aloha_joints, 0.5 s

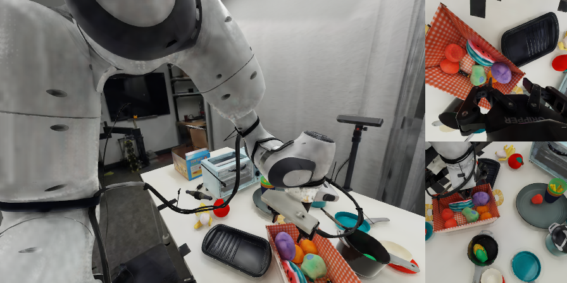R joints -8 15 0 -131 19 143 -26, 519 -42 131, -2 20 -98, -6 98 20, 82. Camera 110 -280 590, 52 80 -29, 82 -56 -9
[-0.134, 0.266, -0.003, -2.283, 0.325, 2.497, -0.461, 0.93]

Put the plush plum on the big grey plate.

[-0.141, 0.287, -0.005, -2.268, 0.328, 2.512, -0.472, 0.93]
